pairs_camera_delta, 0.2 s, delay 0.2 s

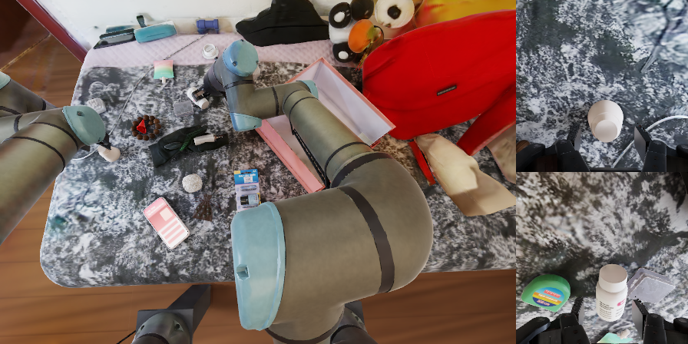R -189 -277 736, -50 -7 86, -70 62 -36, 54. L -518 -82 675, -2 27 96, -99 13 -6, 61. Camera 713, 2 -26 -97

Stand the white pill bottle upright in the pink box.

R: position x=-5 y=+0 z=+1 rotation rx=-0.1 ry=-1.0 rz=+0.7 grip=+1 | L: position x=+0 y=+0 z=+0 grip=-1
